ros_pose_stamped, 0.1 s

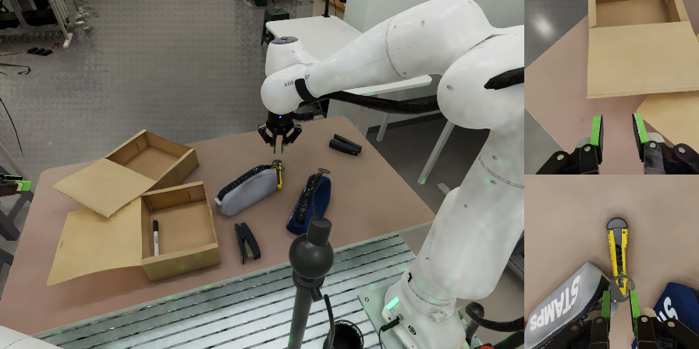R 497 -187 123, 1 0 -100, -30 -95 0, 18. L 462 505 208, 49 -51 -70, -72 -69 0, 30. Camera -216 87 741, 69 -21 -69, -29 -96 0
right_pose: {position: {x: 0.4975, y: -0.1872, z: 0.1234}, orientation: {x: 0.988, y: -0.152, z: 0.003, w: 0.000}}
right_gripper: {position: 0.0184}
left_pose: {position: {x: 0.4619, y: 0.5051, z: 0.2080}, orientation: {x: 0.850, y: -0.361, z: 0.353, w: 0.151}}
left_gripper: {position: 0.0305}

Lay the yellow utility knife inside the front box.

right_pose: {position: {x: 0.4997, y: -0.1878, z: 0.1168}, orientation: {x: 0.988, y: -0.151, z: 0.004, w: 0.000}}
right_gripper: {position: 0.0515}
left_pose: {position: {x: 0.4619, y: 0.5050, z: 0.2081}, orientation: {x: 0.850, y: -0.361, z: 0.353, w: 0.151}}
left_gripper: {position: 0.0299}
